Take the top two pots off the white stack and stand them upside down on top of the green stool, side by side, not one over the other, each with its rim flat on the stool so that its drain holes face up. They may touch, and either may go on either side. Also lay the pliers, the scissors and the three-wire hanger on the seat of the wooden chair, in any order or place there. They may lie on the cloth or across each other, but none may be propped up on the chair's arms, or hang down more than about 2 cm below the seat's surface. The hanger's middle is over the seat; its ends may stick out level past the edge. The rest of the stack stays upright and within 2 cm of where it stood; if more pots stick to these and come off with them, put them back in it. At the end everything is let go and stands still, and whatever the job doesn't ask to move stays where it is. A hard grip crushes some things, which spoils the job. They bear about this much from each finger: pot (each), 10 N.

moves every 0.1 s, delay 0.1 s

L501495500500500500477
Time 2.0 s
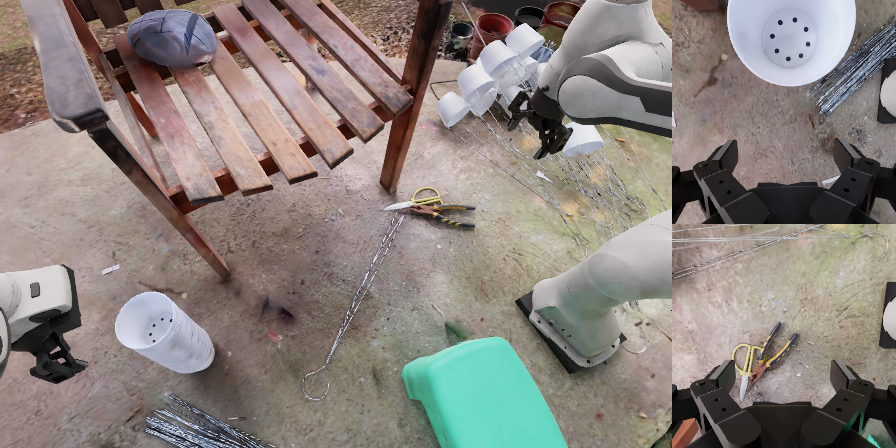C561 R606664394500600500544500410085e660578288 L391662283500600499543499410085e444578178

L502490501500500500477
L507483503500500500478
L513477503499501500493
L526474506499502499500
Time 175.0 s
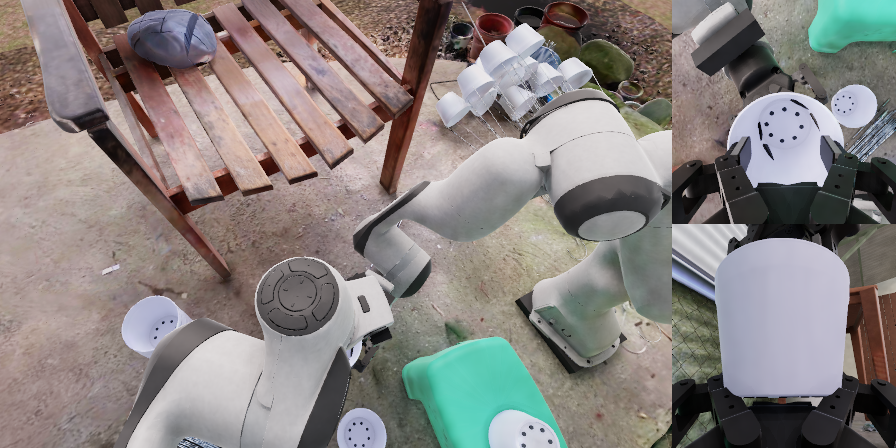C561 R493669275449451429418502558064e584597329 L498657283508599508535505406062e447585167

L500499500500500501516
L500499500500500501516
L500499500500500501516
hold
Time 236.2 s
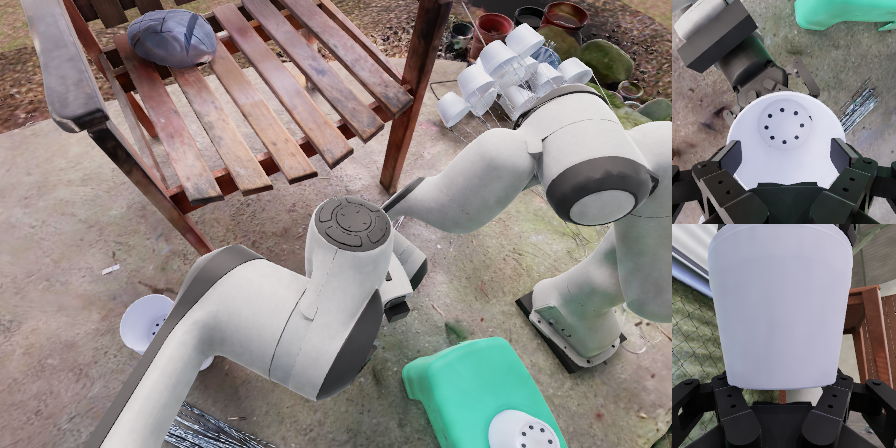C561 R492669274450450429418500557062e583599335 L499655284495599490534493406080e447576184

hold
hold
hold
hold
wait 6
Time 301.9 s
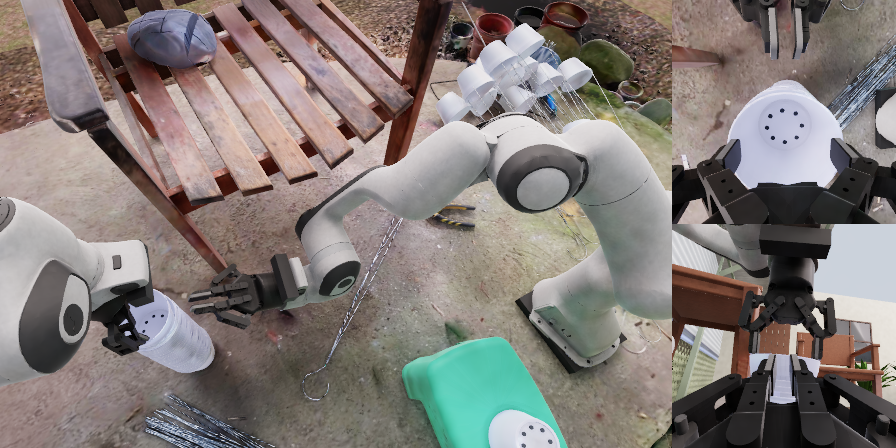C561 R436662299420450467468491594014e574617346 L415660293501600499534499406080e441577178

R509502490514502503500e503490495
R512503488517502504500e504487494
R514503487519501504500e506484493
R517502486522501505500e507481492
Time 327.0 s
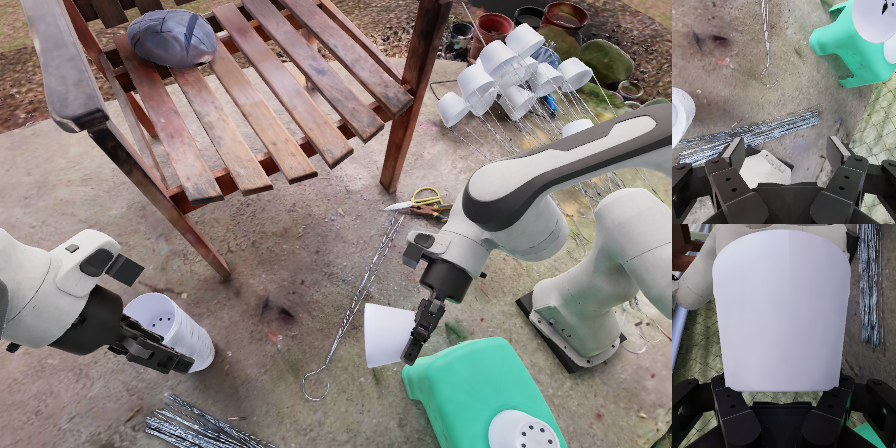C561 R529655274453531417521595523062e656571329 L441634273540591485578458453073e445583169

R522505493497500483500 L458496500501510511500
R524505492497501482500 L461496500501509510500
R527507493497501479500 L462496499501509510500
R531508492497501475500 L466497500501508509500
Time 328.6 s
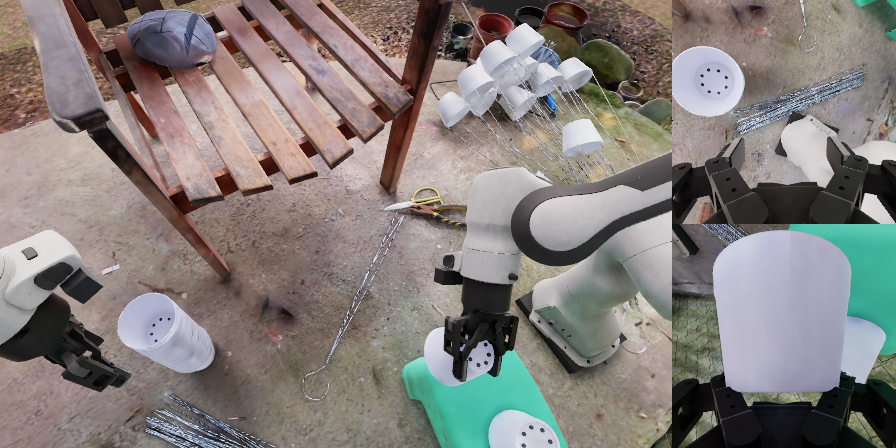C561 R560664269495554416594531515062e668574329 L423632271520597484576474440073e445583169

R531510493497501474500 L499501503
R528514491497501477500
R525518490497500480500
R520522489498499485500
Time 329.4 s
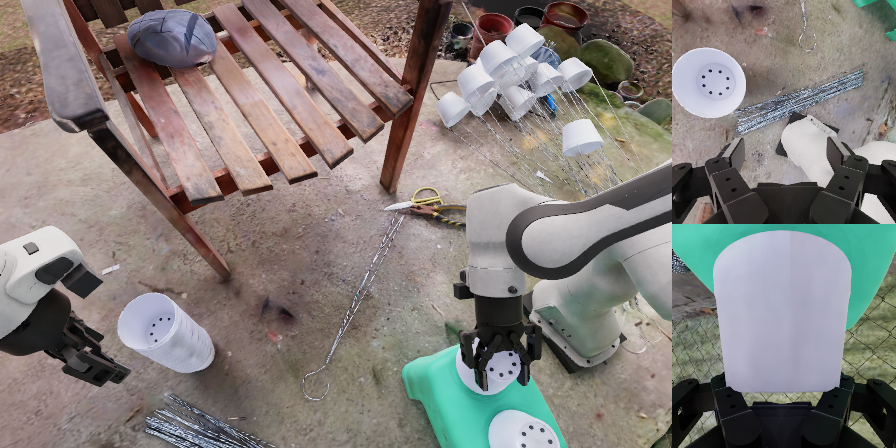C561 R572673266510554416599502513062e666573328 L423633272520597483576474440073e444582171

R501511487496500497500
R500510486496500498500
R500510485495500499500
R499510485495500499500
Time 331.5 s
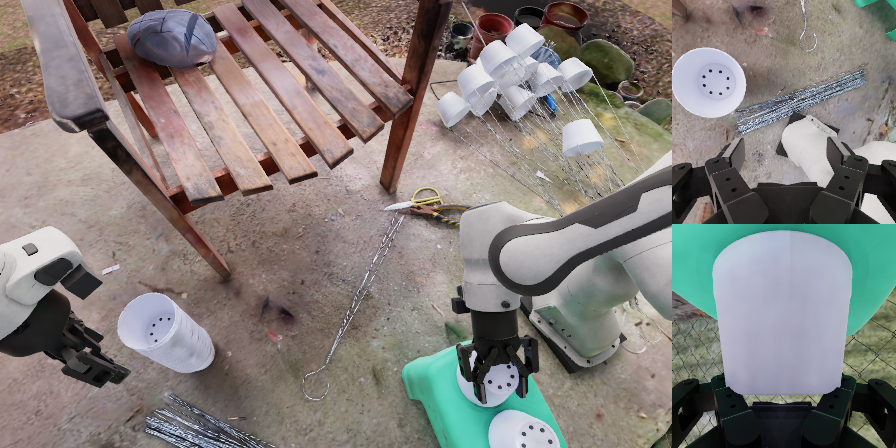C561 R572678262511550414599500513062e658571326 L423633272520597484576474440073e445582170

R501498501
hold
hold
hold
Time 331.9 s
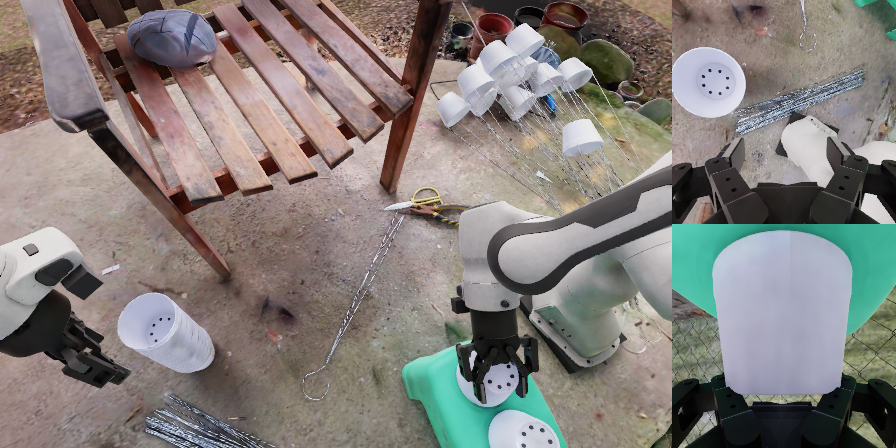C561 R573678262512550414599499513062e658571326 L423633272520597484576474440073e445582170

hold
hold
hold
R500499500500501501518
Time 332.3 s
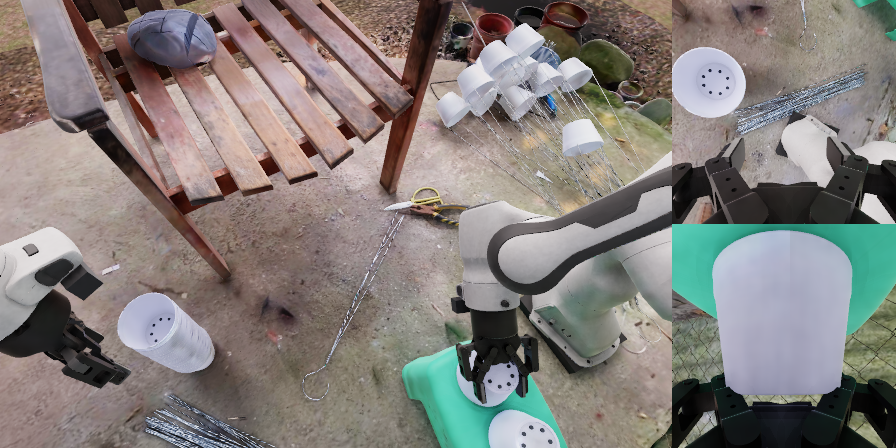C561 R573678262512550414599499513062e658571325 L423633272520597484576474440073e445582170

R500499500500501501518
R501500500500500500517
R501500500501500500505
hold
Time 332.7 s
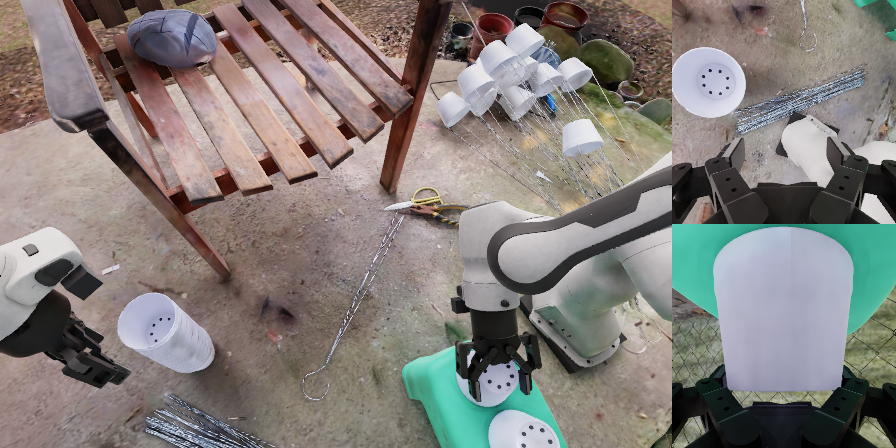C561 R572678262511550414599499513080e658571325 L423633272520597484576474440073e445582170

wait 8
R501498502
R501497503
R501492506
R501488509
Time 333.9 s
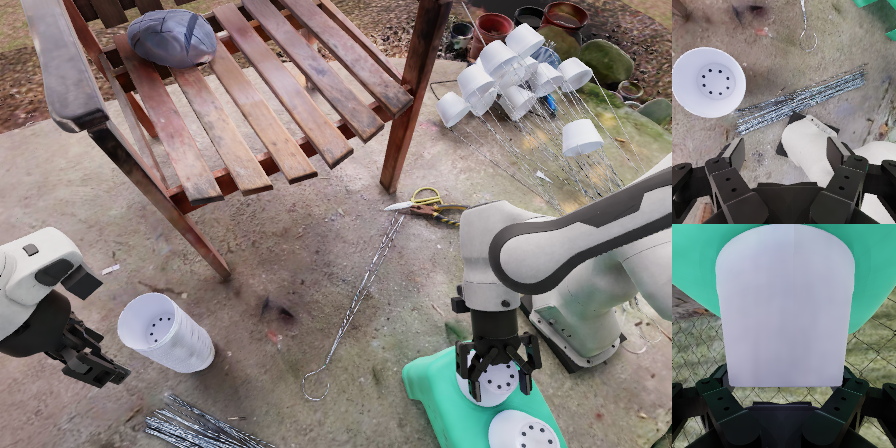C561 R572677262511550414599500512080e659571325 L423633272520597484576474440073e445582170

R501480514
R501473519
R498469527503501499500
R495469534506502498500
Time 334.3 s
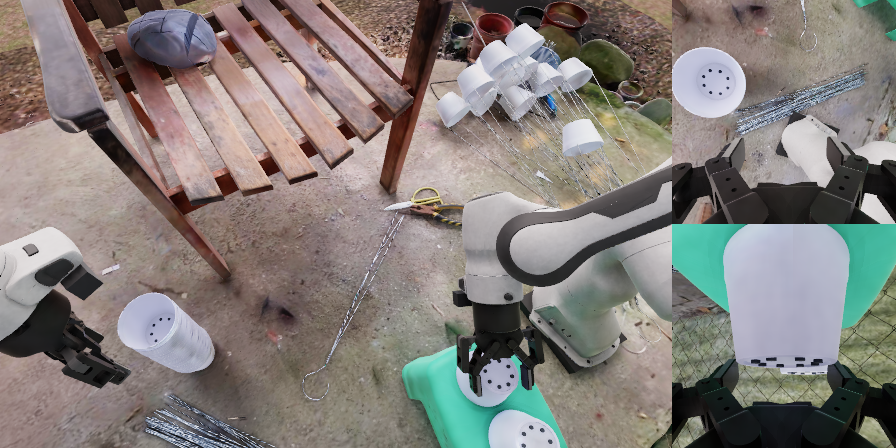C561 R571672265510552415599500511080e665572326 L423633272520597484576474440073e445582170

R492475542509504498460
R491481547511505497460
R492488543510504497460
R491495544511504496461
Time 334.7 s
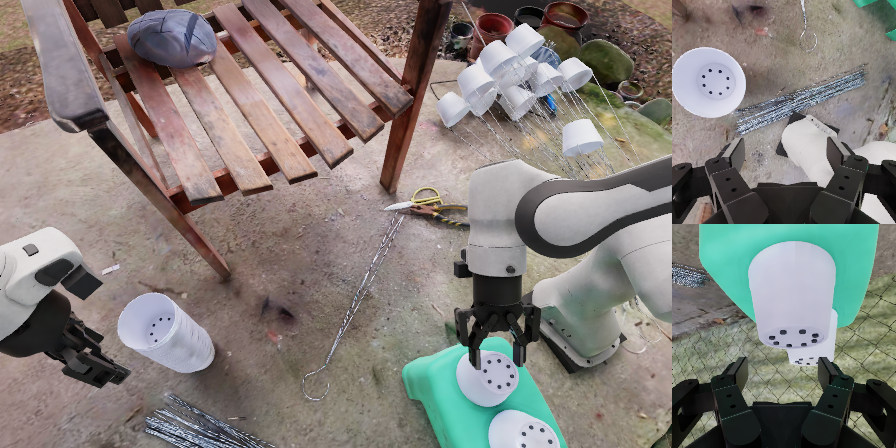C561 R567665277505560420600499505047e672574325 L423633272520597484576474440073e445582170

R491499545511504495476
R491502544511504495486
R493501537509503496500
R494502532508502496500e491496491
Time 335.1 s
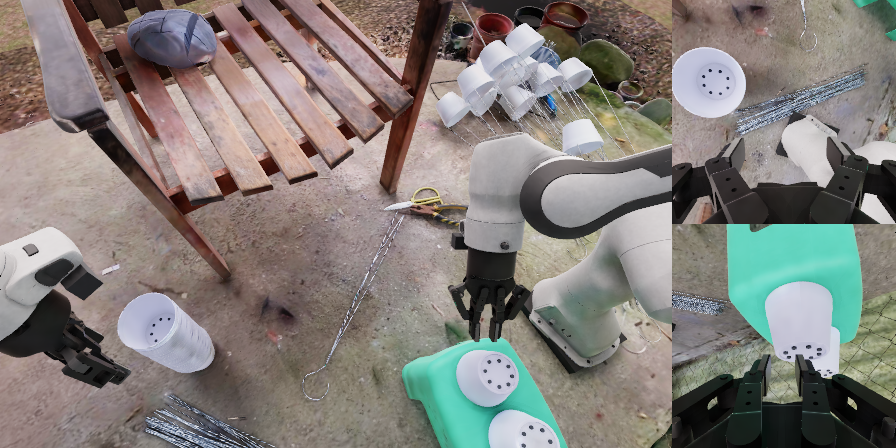C561 R564665287501568427600497499024e674575323 L423633272520597484576474440073e445582170

R495502528507501496500e490496492
R496503526507501496500
R497503522506500495500
R498504519506500495500
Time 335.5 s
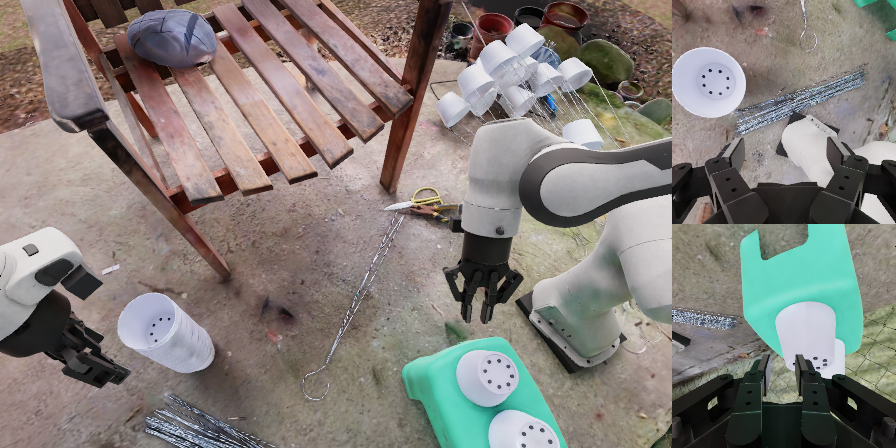C561 R562665295498573432600497494024e674575321 L423633272520597484576474440073e445582170

R499504515505499495500
R499505514504499495500
R498505514504499495500
R498505515504499496500
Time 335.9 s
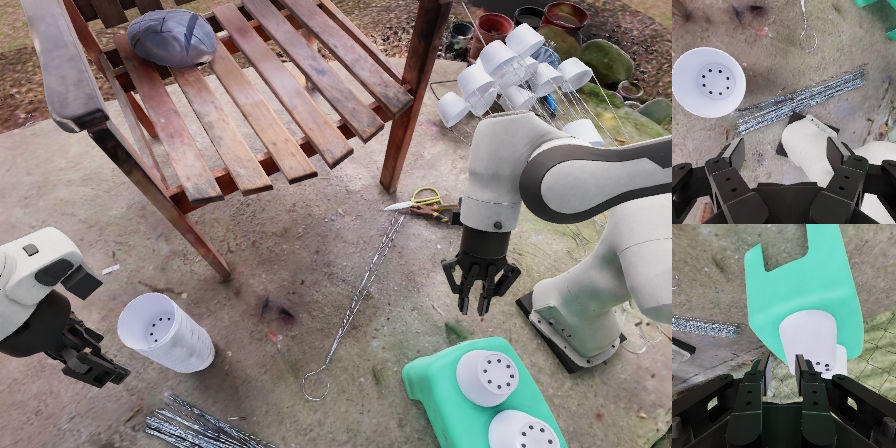C561 R561664298498575434600496492024e674575320 L423633272520597484576474440073e445582170

R498505515504499496500
R498505512503499496500
R499506510503498496500
R499506508502498496500
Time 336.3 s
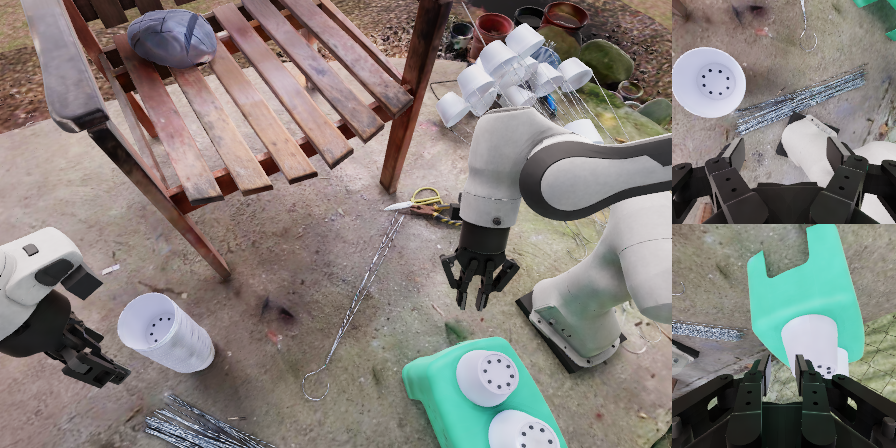C561 R561664300497576435600496491024e674575319 L423633272520597484576474440073e445582170

R499506507502498496500
R499506507502498496500
R499506507502498496500
R499505506501498496500
R499504504501498496500
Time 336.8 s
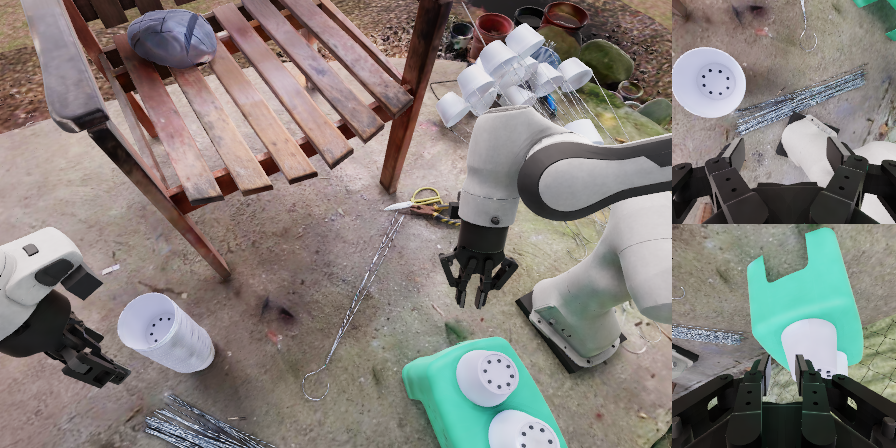C561 R561665301499577437600495492024e672574319 L423633272520597484576474440073e445582170

R500502502
hold
hold
R502498499
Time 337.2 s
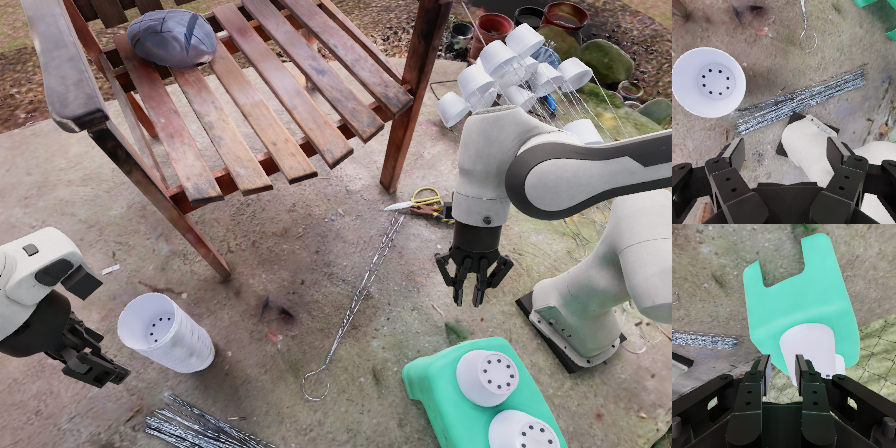C561 R560666302502578437599492493024e669573320 L423633272520597484576474440073e445582170

R502498499
R502498500
R502499500
R502499500
R502498500
R502498499
R502499499
R502499499
hold
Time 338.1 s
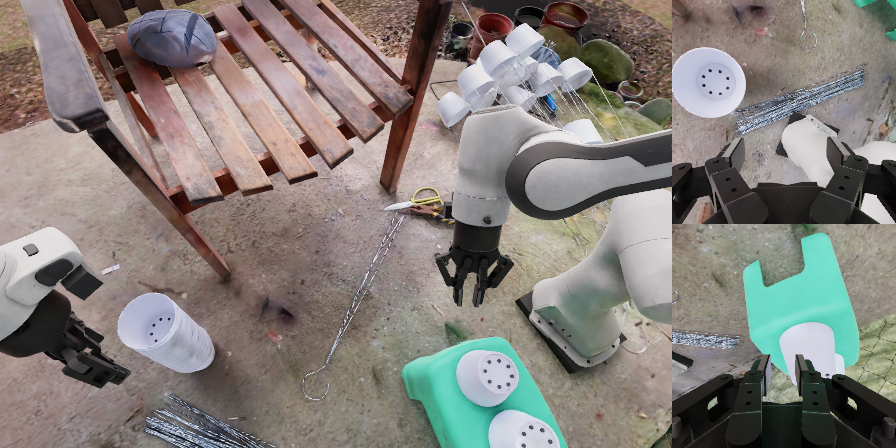C561 R560666302502578437599492493024e669573320 L423633272520597484576474440073e445582170

R502501499
R502502500
R502502500
R501502500
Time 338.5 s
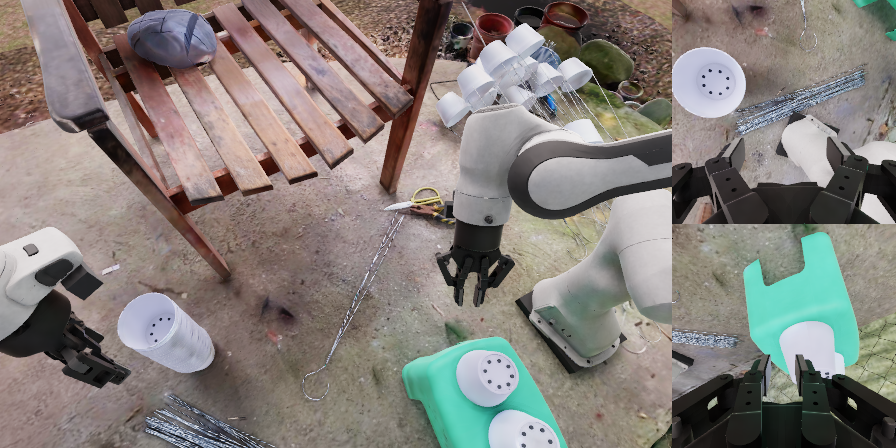C561 R560665302502578437599492493024e670574319 L423633272520597484576474440073e445582170

hold
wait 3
R497505505502502500500e497499500
R489517519507505497500e485495499
R479535539516510493500e466491499
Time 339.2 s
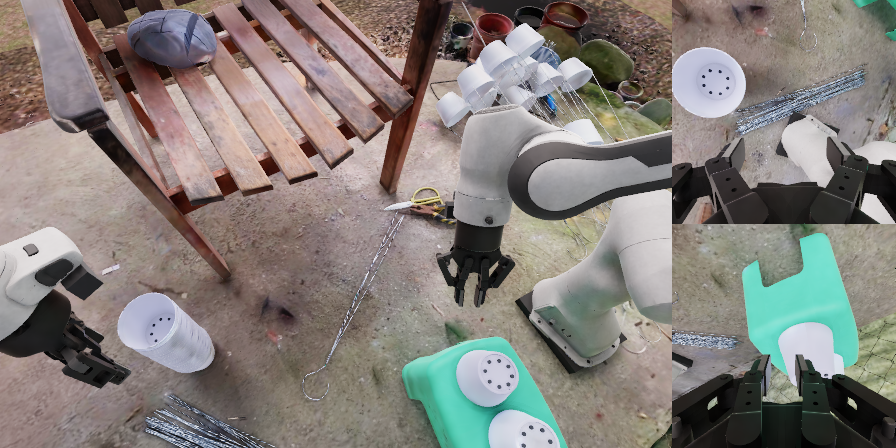C561 R560667303501579439599492492024e668573319 L423633272520597484576474440073e445582170

R467554559524513490500e441487501
R457571573529515487500e415485505
R448583581531515486500e393487512
R441589582530514488500e377494520
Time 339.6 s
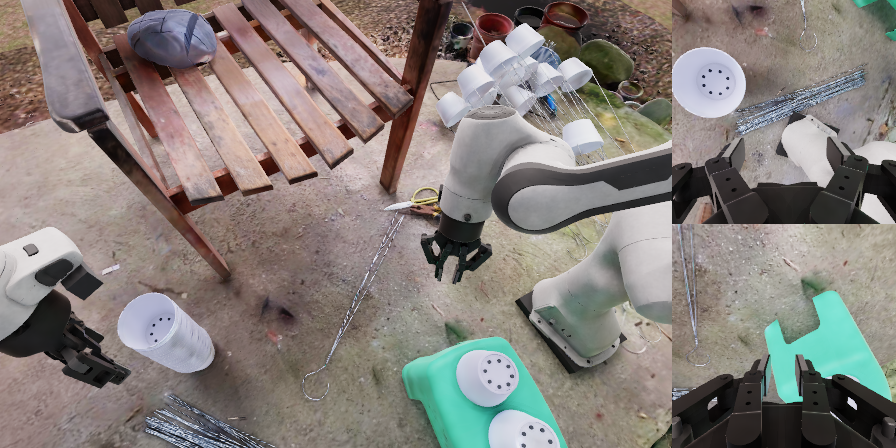C561 R553682324499594466595490472024e657571319 L423633272520597484576474440073e445582170

R436591575527512491500e370504528
R436592562522509494500e374515534
R439588547517507497500e384525537
R445581532511504499500e400531537
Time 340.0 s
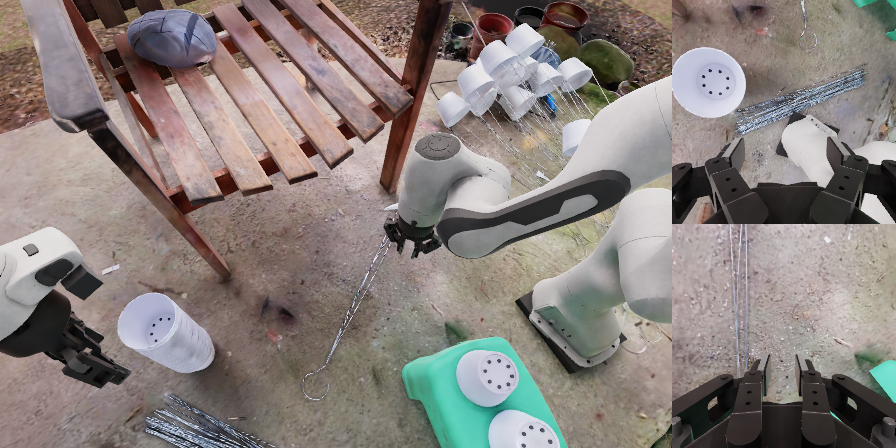C561 R540703344501600492591495459024e632571324 L423633272520597484576474440073e445582170

R453568519506503501500e421531534
R465550510502502501500e443526526
R476531505e464518517
R484517502
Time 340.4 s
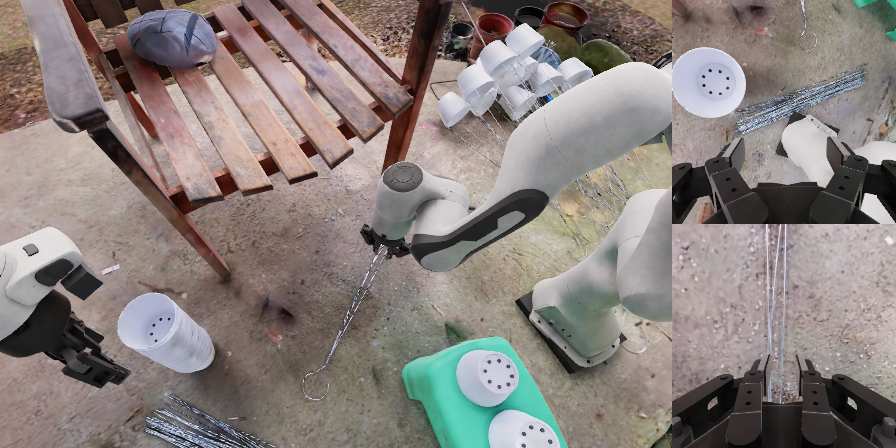C561 R529720350500600500590500456024e612577331 L423633272520597484576474440073e445582170

R488509501
R491507500
R493508500
R496509500
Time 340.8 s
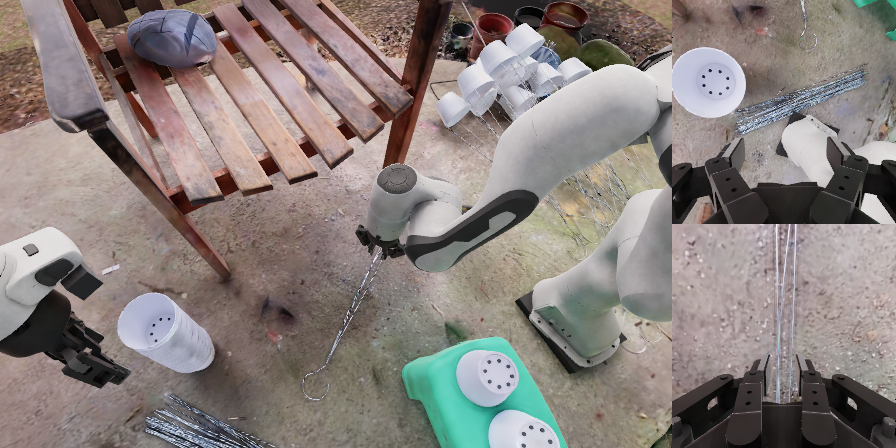C561 R526722350499600500590501456024e608579333 L423633272520597484576474440073e445582170

R498508501
R499506501
R500502501
hold
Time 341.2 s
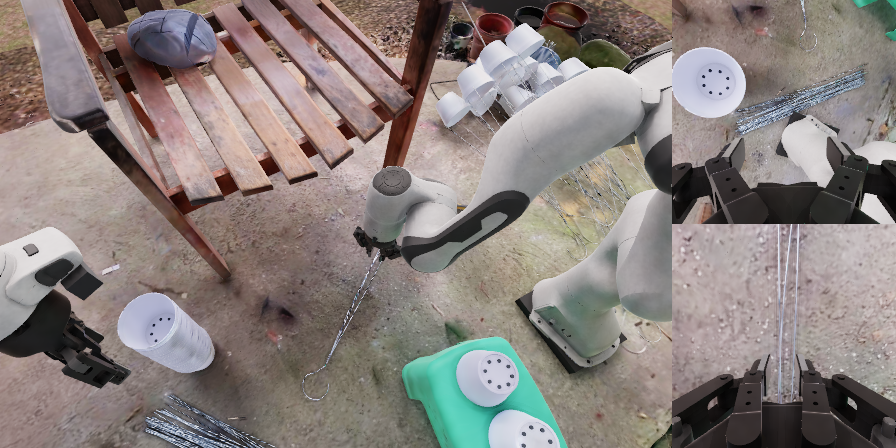C561 R526724351501600499590499456024e606580334 L423633272520597484576474440073e445582170

R500497500
R500497499
R501497499
R501497500
